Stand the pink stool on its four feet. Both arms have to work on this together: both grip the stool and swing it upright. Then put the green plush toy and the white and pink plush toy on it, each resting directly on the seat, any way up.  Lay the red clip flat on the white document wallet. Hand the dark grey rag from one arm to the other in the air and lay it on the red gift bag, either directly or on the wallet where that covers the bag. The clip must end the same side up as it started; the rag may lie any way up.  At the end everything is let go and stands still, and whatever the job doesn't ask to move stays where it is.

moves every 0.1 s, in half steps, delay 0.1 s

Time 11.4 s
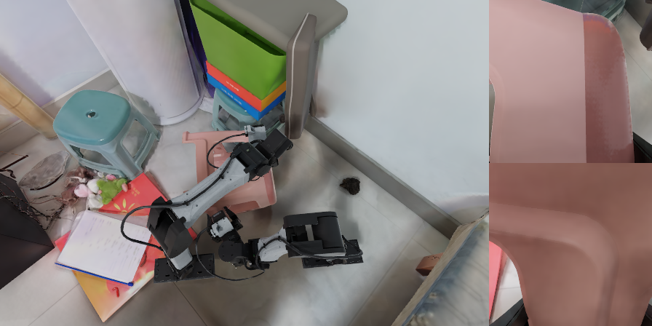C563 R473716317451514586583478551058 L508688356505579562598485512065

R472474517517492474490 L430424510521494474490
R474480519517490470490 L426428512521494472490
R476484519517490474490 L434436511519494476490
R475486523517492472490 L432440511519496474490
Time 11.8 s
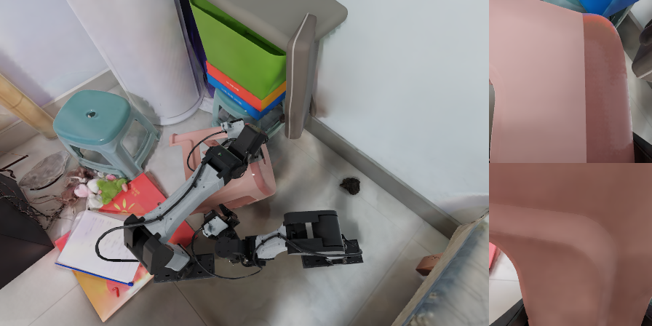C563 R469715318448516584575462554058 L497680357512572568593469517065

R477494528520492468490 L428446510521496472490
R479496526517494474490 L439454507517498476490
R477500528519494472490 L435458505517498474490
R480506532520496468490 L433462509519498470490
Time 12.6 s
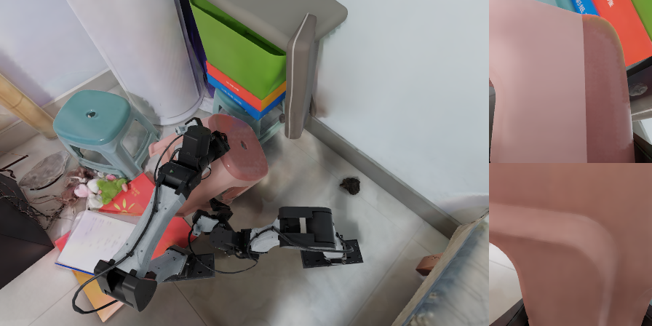C563 R463721323444522580553435555058 L474674359523556579577440521065

R486508537519496472490 L443480506519502472490
R487512541522498468490 L441484508519502470490
R488510539519498472490 L449486508519504474490
R488512539519498472490 L447490508519502474490
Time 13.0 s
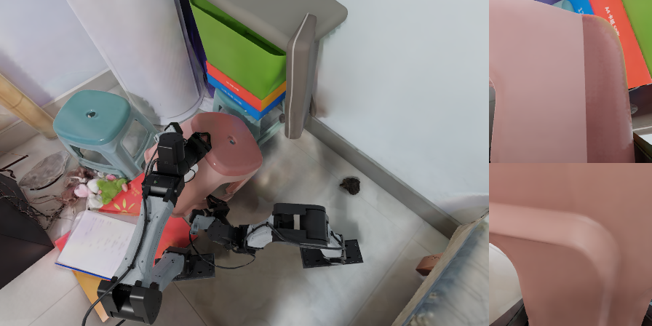C563 R461725327443526578539425553058 L462676360526548584566428521065

R489516543521498470490 L445494510521504470490
R489514543521498472490 L447494508519504472490
R487514541521496472490 L447498508519504472490
R487514543521496472490 L445502510521502472490
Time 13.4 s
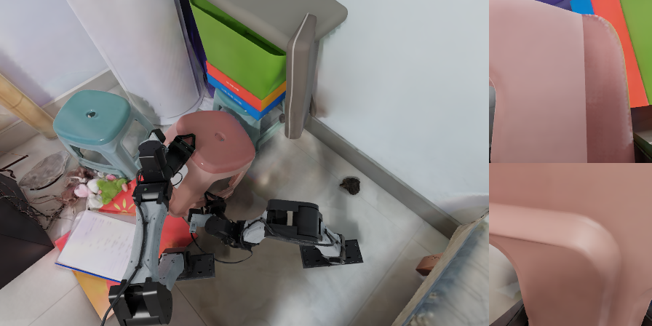C563 R459731331444530577525417550058 L451680362528539588552417520065

R487512541519498474490 L451500511521502474490
R483514540519496474490 L446506512519502476490
R483518542517494474490 L444514514517502474490
R486516539517494478490 L452514513513504475490
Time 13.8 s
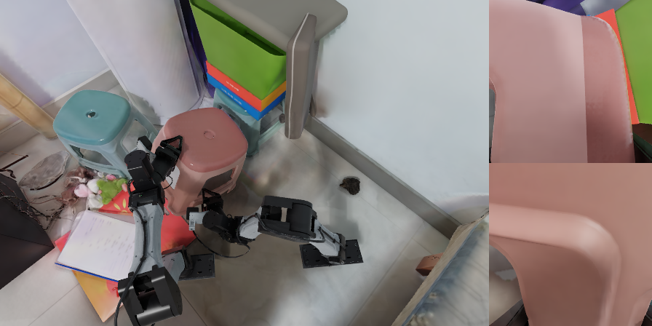C563 R458736337446533578510411545058 L441685363528527592539409515065

R484518536515494477490 L452518513513504477490
R481520540515494475490 L448520514515502475490
R482512532514494481490 L458512511512504481490
R480516532512492481490 L456518511510502481490
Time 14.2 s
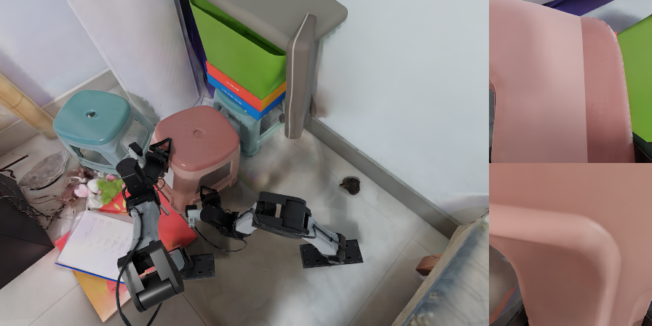C563 R456741341448537577498409542058 L432692365528521594527405513065

R480518536514492479490 L450520515512502479490
R481510530512492483490 L462512512510504483490
R481512528510490483490 L461516510508502483490
R476514532512490481490 L453518511512500481490
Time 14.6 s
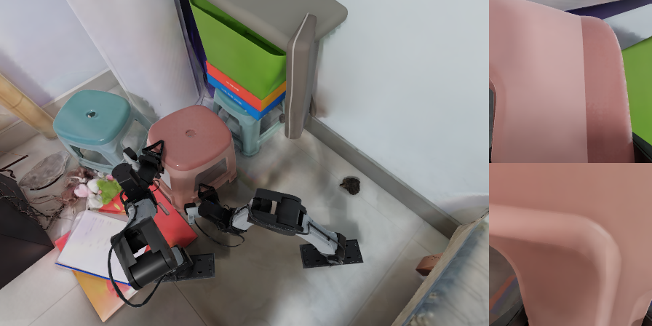C563 R454745345449540576488409540058 L425698367527515595517402511065

R474516535512490481490 L448522514512500481490
R474518531510488483490 L452526513508500483490
R480508520507490489490 L469510509505502489490
R480506518507492491490 L473506507507504491490
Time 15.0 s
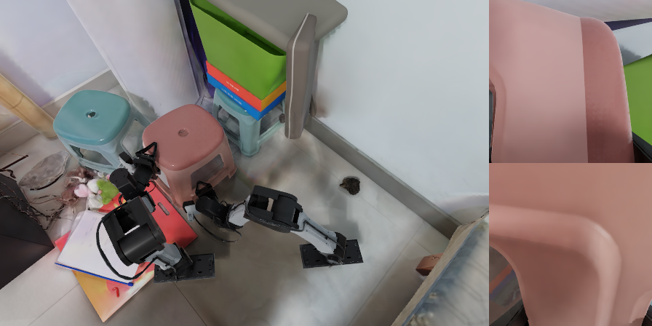C563 R452749349450543575478410537058 L418704369524510597507401509064

R480506520509492491490 L475502507509504493490
R479506522509492491490 L475504509509504493490
R482502518509492495490 L481498508507504495490
R484506514506494497490 L489500509506506497490
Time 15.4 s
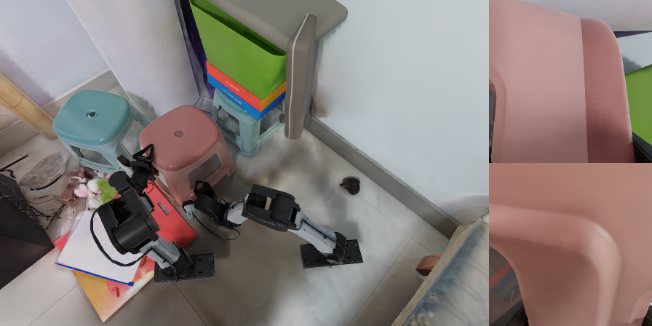C563 R451750351451544575474410536058 L414707369523508597503400507064

R487510513506494497490 L493502507506506499490
R489514511506496499490 L495506508504508498490
R489514507504494498490 L497504506504508500490
R489518507504494498490 L497508506504508500490
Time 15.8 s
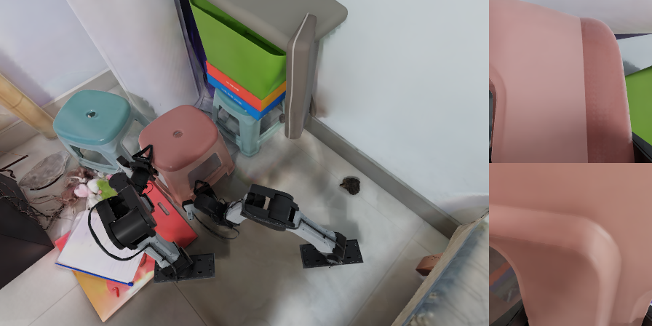C563 R451751352451543576474410534058 L414708370522507597503400506064

R489522505502494498490 L497514506502506500490
R492522503502494498490 L497514506502506500490
R492520503502494498490 L498512504500506500490
R492518501500494498490 L498510504500506500490
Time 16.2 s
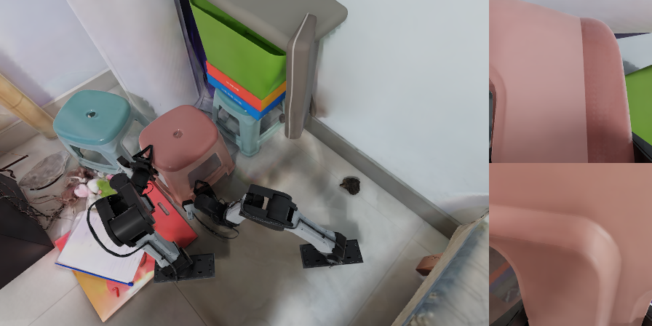C563 R450752352451542577474409533058 L414709370523505597503400505064

R492518501500494498490 L498510504500506500490
R492516501500494498490 L498510504500506500490
R492516501500494498490 L498510504500506500490
R494514499500494498490 L500508504
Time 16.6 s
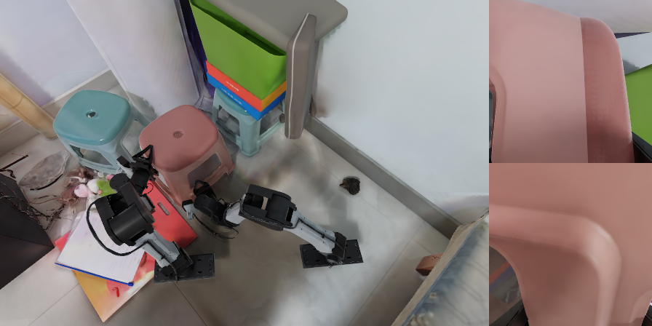C563 R450753353451542577474409533058 L414709370524505597503400504064

R496512498500494498490 L500506502
R496510496498494498490 L500506502
R496508496498494498490 L500504500
R496506496498494498490
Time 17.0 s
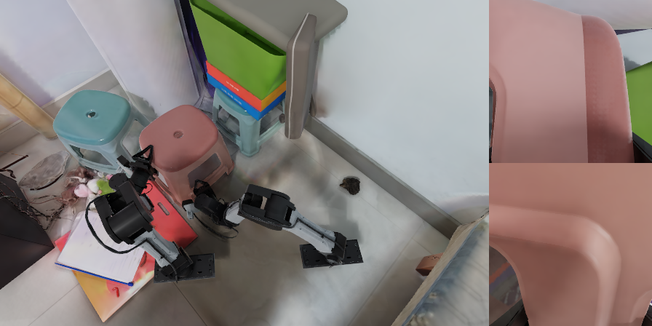C563 R450754353451541577474409533058 L414709370526505597503400504064

R497506494
R497506494
R499506494
R499506494
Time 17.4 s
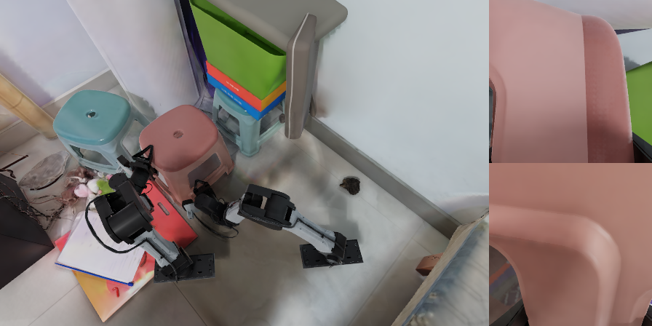C563 R450754353451541577474409533058 L414709371526505597503400504064

R499506494
R499506494
R499506494
R499506494
R500504496
R500506496
R500506496
R500504498
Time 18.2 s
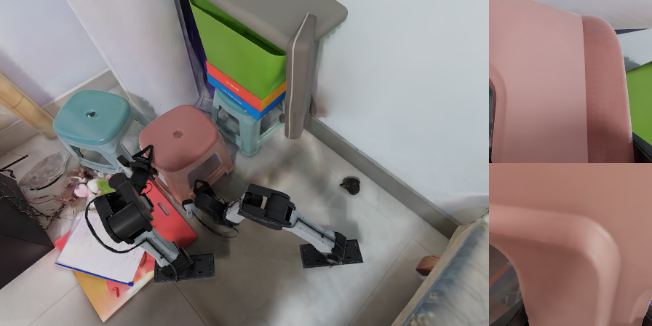C563 R450754353450542576474409533058 L414709371526505597503400504064

R502504498
R502504498
R502504498
R502504500
R502504500
R502504498
R502504498
R502504500500500498540 L500500500
R504504500500500496540 L500496500
R506498499500504500531 L500496500
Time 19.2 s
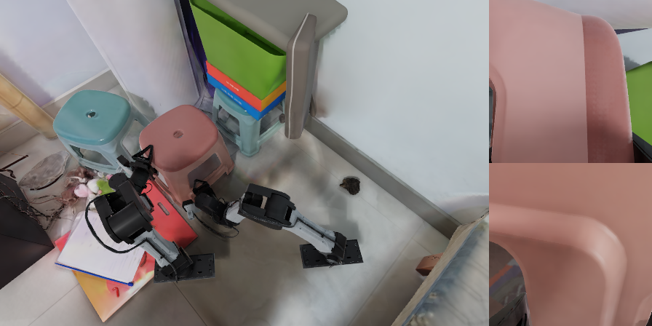C563 R450757352449545573466411531096 L414709371526505597503400504064

R504474504501512512500 L500494502
R516458486500512514500 L500494502
R530446465500514516500 L500494502
R535440454500514514500 L500494502
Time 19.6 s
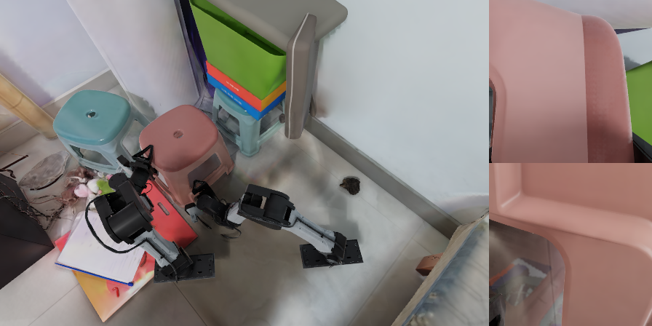C563 R453757350449545573465411531098 L414709370526505596503400504064

R532438447498514514500 L498494502
R525444455498514516500 L498494502
R520438468498516520500 L498494502
R507418491501520528500 L498494502
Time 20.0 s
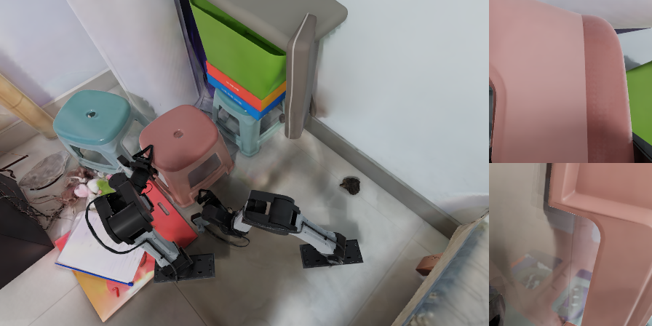C563 R459759339450551570457415531098 L414709371526505596503400505064

R500406502502522532500 L498494502
R495408506504520533500 L498496502
R495418508503520530500 L498496502
R491424511503520530500 L498496502
